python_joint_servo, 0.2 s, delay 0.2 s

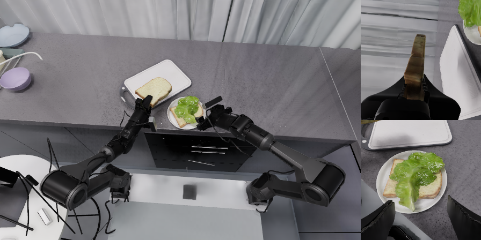R joints 46 69 -48 -10 25 18, 254 -52 104, 57 47 -68, 61 -79 -4, 71. L joints -21 60 -13 1 -41 87, 296 180 136, 95 -31 -1, -1 1 -100, 14. Camera -180 24 815, 49 3 -87, 7 -100 0
right.servo_j([0.800, 1.209, -0.845, -0.183, 0.436, 0.320])
right.gripper.move(0.071)
left.servo_j([-0.367, 1.039, -0.232, 0.010, -0.723, 1.519])
left.gripper.move(0.014)

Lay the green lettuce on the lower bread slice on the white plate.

right.servo_j([0.604, 0.973, -0.698, 0.043, 0.494, 0.012])
right.gripper.move(0.072)
left.servo_j([-0.547, 1.112, -0.267, 0.008, -0.774, 1.517])
left.gripper.move(0.012)
